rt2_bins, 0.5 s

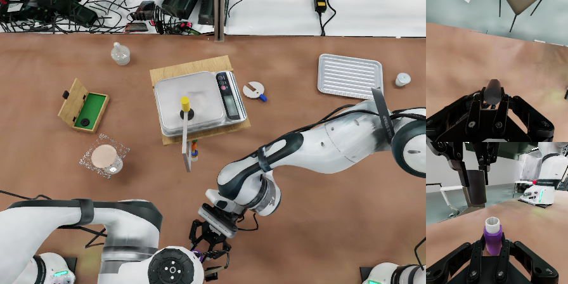R 67 60 46, -75 54 -39, 59 81 -1, 40. L 5 64 170, -3 -2 -100, -18 98 -1, 41. Camera 3 0 1023, 42 2 -91, 3 -100 -1

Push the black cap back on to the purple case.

0 128 128 128 128 128 128 255 154 126 122 128 128 128 255
